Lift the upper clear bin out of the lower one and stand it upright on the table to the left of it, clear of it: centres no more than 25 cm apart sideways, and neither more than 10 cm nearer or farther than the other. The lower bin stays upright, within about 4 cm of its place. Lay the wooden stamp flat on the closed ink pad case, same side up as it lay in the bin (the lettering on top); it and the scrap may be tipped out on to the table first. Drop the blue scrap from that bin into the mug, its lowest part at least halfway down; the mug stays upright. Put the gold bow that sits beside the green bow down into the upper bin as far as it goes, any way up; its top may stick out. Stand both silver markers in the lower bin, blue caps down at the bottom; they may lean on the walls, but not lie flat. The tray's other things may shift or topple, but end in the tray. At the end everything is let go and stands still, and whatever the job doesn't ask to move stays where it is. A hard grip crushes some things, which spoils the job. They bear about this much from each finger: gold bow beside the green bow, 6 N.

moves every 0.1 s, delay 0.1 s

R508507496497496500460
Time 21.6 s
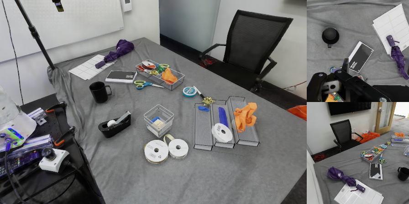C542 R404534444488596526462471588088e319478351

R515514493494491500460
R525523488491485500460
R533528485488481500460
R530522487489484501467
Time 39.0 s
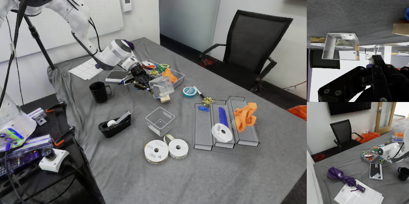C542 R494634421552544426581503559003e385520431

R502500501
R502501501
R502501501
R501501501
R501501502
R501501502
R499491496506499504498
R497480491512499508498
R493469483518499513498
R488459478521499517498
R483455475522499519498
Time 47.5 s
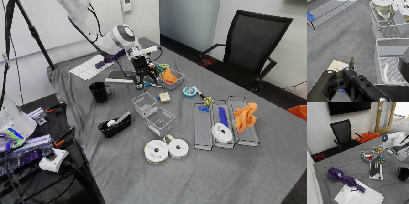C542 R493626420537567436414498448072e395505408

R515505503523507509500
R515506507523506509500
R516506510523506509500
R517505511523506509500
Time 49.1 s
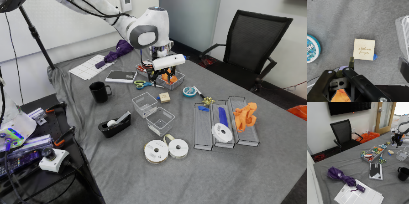C542 R506624424503600501404504472072e407504381

R512513506508502504500
R509514504504501503500
R506514504502501502500
R504513505
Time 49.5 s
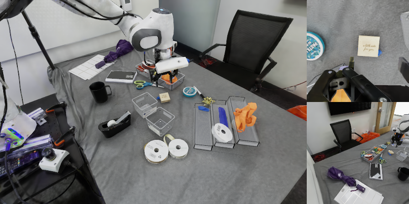C542 R508624424502600509404504474072e409506378

R503513504
R504512503
R504512502
R503509502
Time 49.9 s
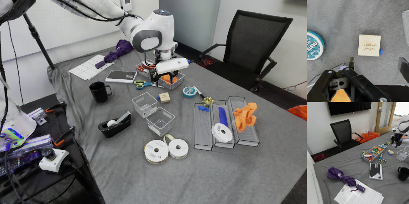C542 R509626425501600509403503475072e409507378

R502505501
hold
R499498500
R499497500
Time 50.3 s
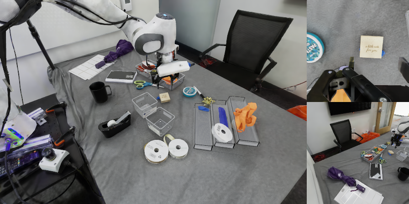C542 R509628426500599510403503475072e411509378

R498497499
R498498498
R498499497
R498499497
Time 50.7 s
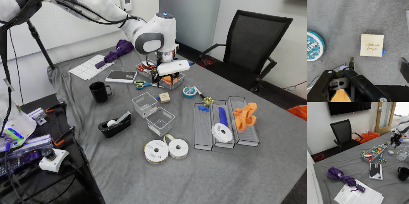C542 R510628426500599510403503475072e411509379

R498499497
R498498498
R498498498
R498498499
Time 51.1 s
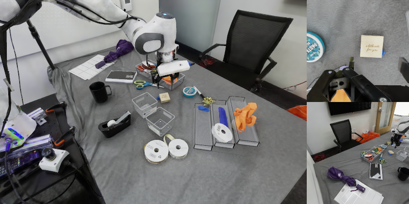C542 R510628426500600510403503475072e411509379

R498499499
R497499499
R497500499
R498500499
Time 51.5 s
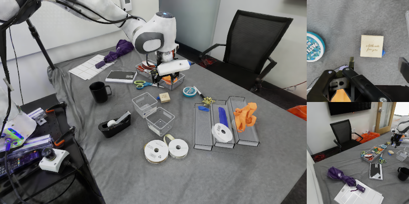C542 R510628426500600509403503475072e411509379

hold
hold
hold
hold
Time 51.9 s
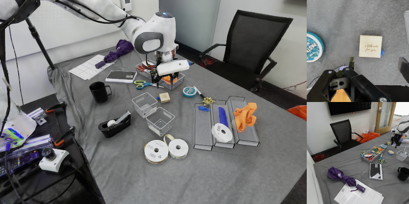C542 R509628426500600509403502475072e411509379

hold
R501514501505501502500
R501527502509501505500
R502539502511502506500
R506545503512502505500
R509543507512502504500
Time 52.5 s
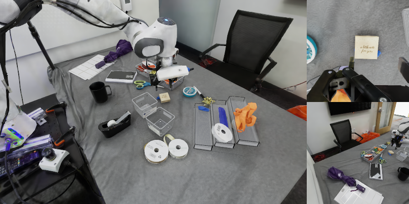C542 R507633425495599514403499476072e412511377

R513536511511502503500
R515524512509502501500
R515518513507501500500
R514515513506501499500
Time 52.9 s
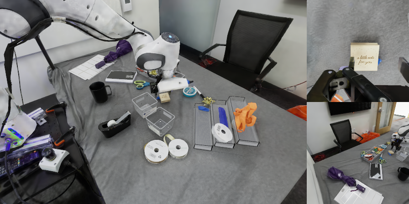C542 R506643424491597521403496476072e416517375

R513515512505501499500
R512515511505501498500
R512516510505501498500
R512516510504502499500
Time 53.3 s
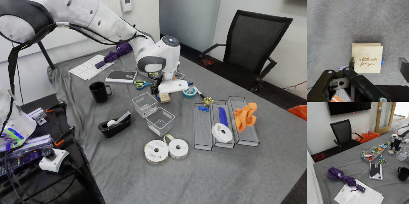C542 R506646426491597522403496476072e417520375

R512515510504502499500
R512513510504502499500
R512511510504502499500
R512509509504501498500
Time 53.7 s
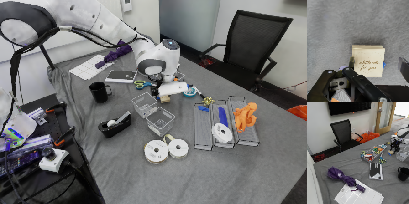C542 R506648426491597523403496476072e418521375

R512507509504501498500
R512507508503501498500
R511507508503501499500
R511507508503501499500
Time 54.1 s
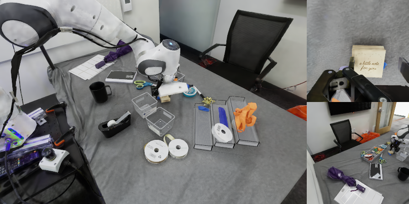C542 R506648427491597523403497476072e418522375

R510507506503501499500
R507506504
R503504501
R500503499
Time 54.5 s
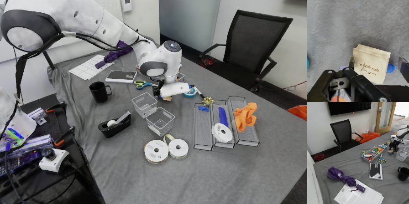C542 R509650429493596526403499477072e419525375

R498501498
R498500497
R498499498
R498498498
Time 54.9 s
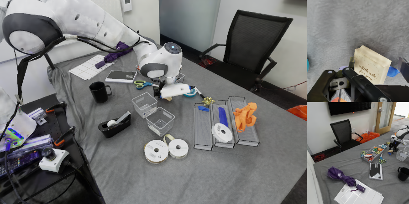C542 R509651429492596527403499478072e420526374

R498498498
R498498498
R498498499
R498498499
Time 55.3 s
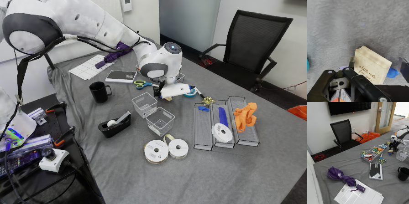C542 R509651429492596527403499477072e420526374

R498498499
R498498499
R498498499
R498498499
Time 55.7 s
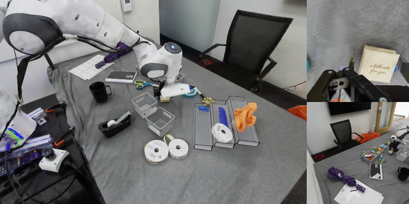C542 R509651429492596527403499477072e420526374

R498498499
R498498499
R498498499500501500460
R498498499500501500460
R498498499500501500460
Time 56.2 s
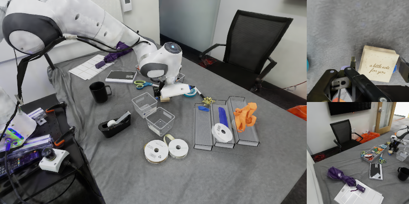C542 R509651429492596526403499477063e420526374

R499499499500501500460
R500500499500501500460
R501500500500501500460
R501500501500501500460
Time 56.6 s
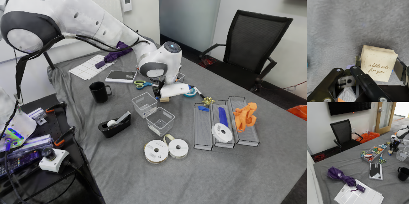C542 R509650428492596526403498477055e419525374

hold
hold
hold
hold
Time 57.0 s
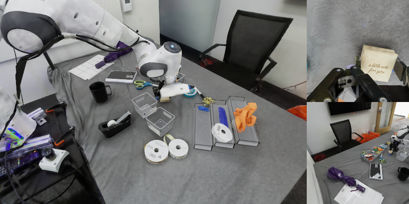C542 R509650428492596526403498477055e419525374

R499486503
R497473504
R486471513498500499490
R473474522
R464481527496499500490
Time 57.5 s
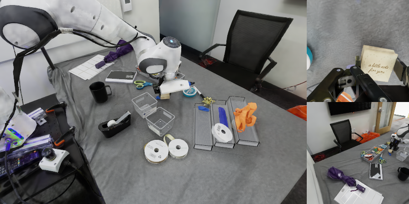C542 R508645430493596526402499478055e418521375

R459489530496499499490
R460495531495500498490
R460497529495500498490
R472499518495500498490
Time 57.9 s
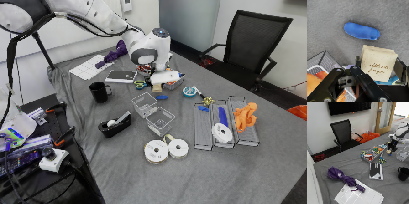C542 R497641441492597523403497477055e413514379

R475498516495500497490
R475498516495500496490
R471498521494500496490
R478498516495500497490
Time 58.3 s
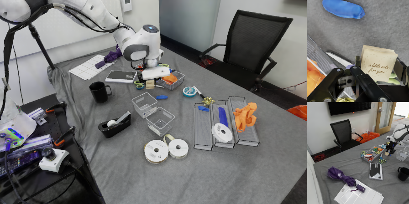C542 R487641448492598520403497478055e410510383

R477497519495499496490
R476496520495499496490
R472497523495500496490
R479497518496500496490
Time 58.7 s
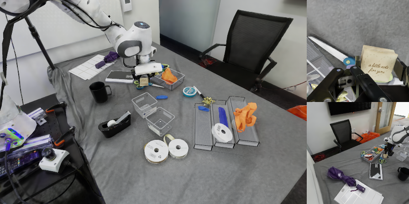C542 R478640456493598517403497478055e407506388

R478497520496500496490
R477497521495499496490
R473497525495499496490
R481497520496499496490
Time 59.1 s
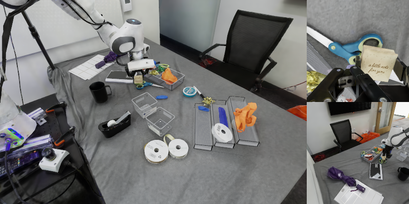C542 R470640463494599513403497478055e403504393

R479497522496500496490
R478497522496500496490
R474497526496500496490
R481497521497499496490
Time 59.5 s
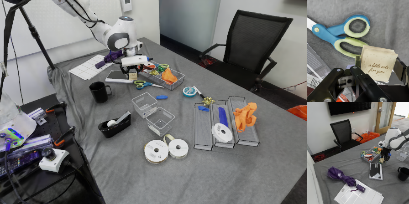C542 R461640470495599509402497478055e400502398

R480497523497499496490
R479497524496499496490
R474497527496499496490
R480497521496499497490
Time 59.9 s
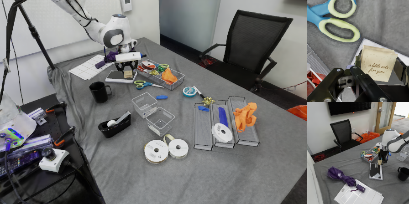C542 R453639478496600507402498478055e396501403

R478498522496499497490
R480499521496499497490
R480500520495500497490
R482500519495499497490
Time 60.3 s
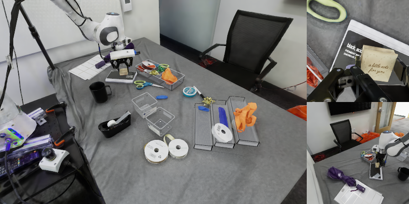C542 R444639485497600504402498478055e393501407

R490499513496499498490
R497504509497499498490
R503508505497499498490
R505511504497500498490
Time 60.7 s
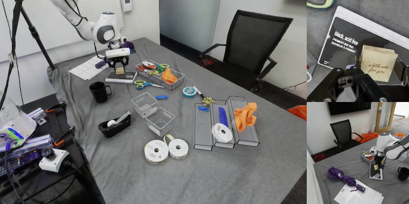C542 R439640489498600502402499478055e390501410

R504514505
R503515507
R503516509
R504515510
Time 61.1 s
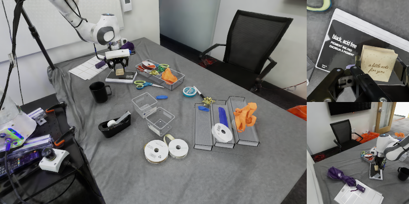C542 R438642488498600501402498479055e390502411

R505515512
R507513512
R508510513
R509508512500498497490
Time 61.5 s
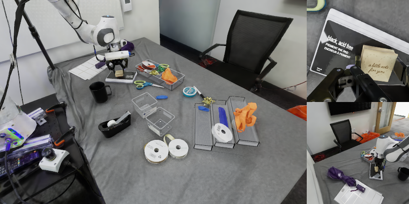C542 R437644488497600500402497479055e390503412

R509507512500498497490
R509507512
R509507512
R507506511
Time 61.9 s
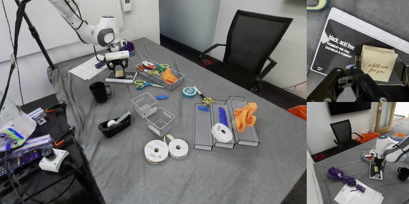C542 R438645489499600499402499478055e391504413

R505505508
R503503504
R502501501
hold
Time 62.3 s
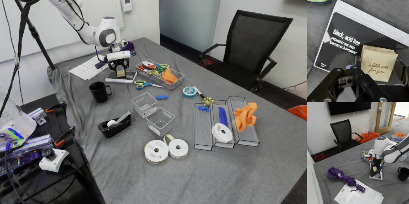C542 R439646491500600499403500477055e391506415

R500498498
R499499498
R499499498
R499499498
R499499498
R499499498
R499499498
R499499498
R499499498500500501516
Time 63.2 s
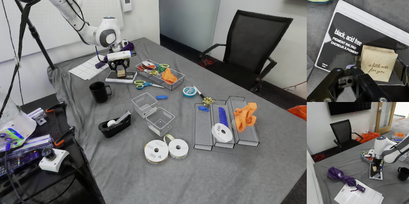C542 R440647492500600499403500477054e391506415

R499499498500500501516
R499499498500500501516
R499499498500500501509
R498499499
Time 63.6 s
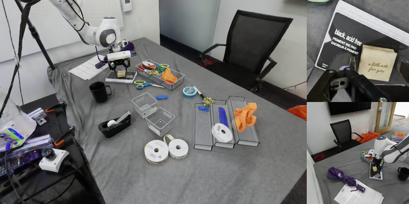C542 R440647491500600499403500477070e391506415

R498499499
R497499499
R497499499
R497499500
R498498500
R498498500
R500483498
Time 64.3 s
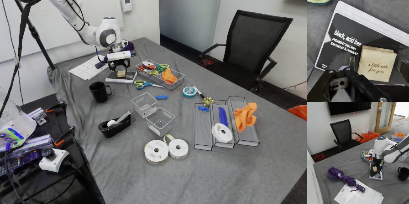C542 R439647491500600500403500477070e391506414

R501469497500498500500
R511465487497492498500
R520467477494485497500
R519478477494486498500
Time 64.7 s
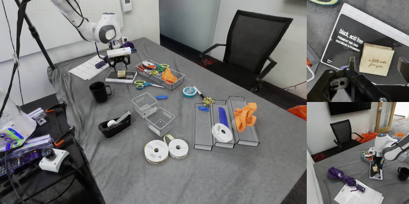C542 R441640490501600499403500474070e390503412

R525488473493483497500
R530496470492479496500
R525500476494483496500
R528500474493481495500
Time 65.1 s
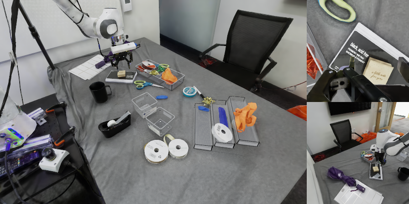C542 R448635482503600493409500459070e390500409

R532499472492479495500
R526498477493483496500
R529497474493482495500
R533496472492479495500
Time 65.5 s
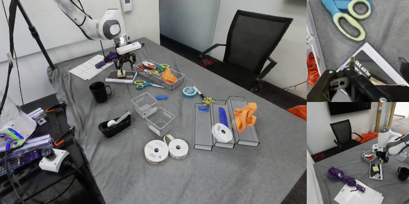C542 R455635475508599488418500443070e391500407

R527496477493482495500
R529496474492481495500
R532496472492479495500
R526497477493483496500
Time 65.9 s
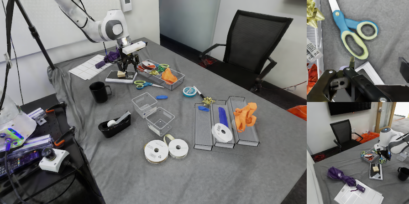C542 R463634467514598483429498429070e392500405

R529497475493482495500
R532496473492479495500
R526497479494482495500
R529497478494481495500
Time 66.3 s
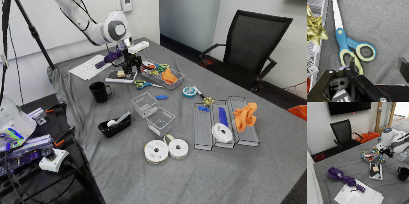C542 R470634459521595479442494418070e393499404

R532497476494478495500
R527497481496482496500
R529497479495481495500
R532496477494478495500
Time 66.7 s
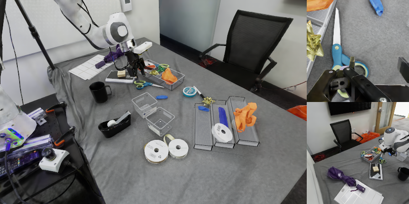C542 R478633451527593477457490410070e394499402

R526497482495482496500
R525497482496482496500
R524497484496483496500
R523497485496483496500
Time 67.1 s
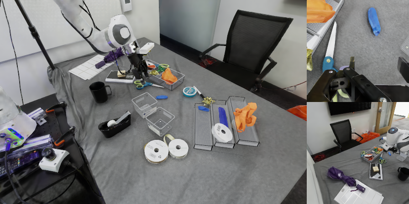C542 R485632444534591476472485405070e395499399

R519498488497486497500
R517498490497487497500
R515498493498489497500
R513498494498490497500
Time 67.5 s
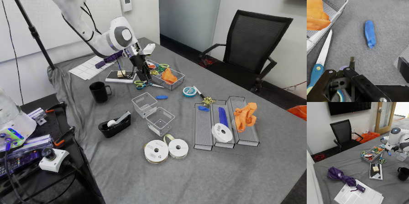C542 R490632439539589477484482403070e396499398

R512499495499491498500
R511499496499491498500
R511499496499492498500
R511499496499492498500
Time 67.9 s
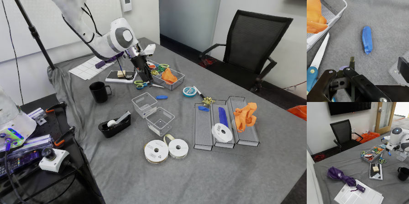C542 R493631437541588477490480403070e397499397

R509499498499493498500
R507499500500494498500
R505500502500495499500
R504500503500496499500
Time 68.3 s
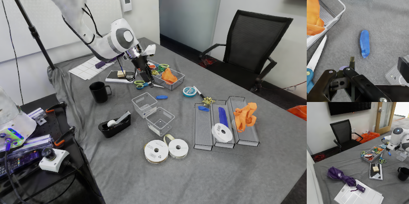C542 R494631435543588478493479403070e397499397

R504500503500497499500
R504500503501497499500
R503500502
R503501501
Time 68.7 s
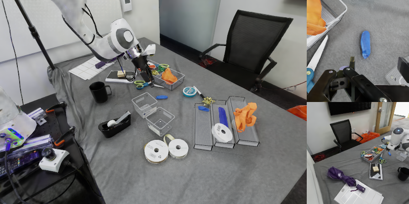C542 R495631436544587479495479402070e397499396

R501501501
hold
R499501502
hold
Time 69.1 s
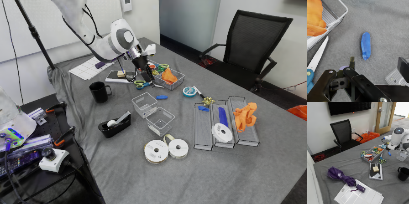C542 R495631436544587480496479402070e397499396

hold
hold
hold
hold
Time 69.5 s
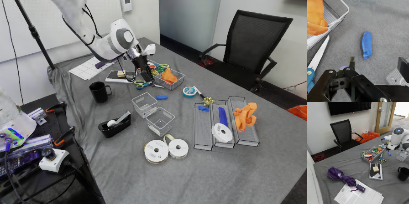C542 R495631436544587480497479402070e397499397

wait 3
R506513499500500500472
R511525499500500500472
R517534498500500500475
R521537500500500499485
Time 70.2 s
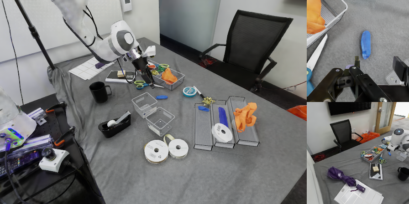C542 R495634435544588479497479402052e398500397

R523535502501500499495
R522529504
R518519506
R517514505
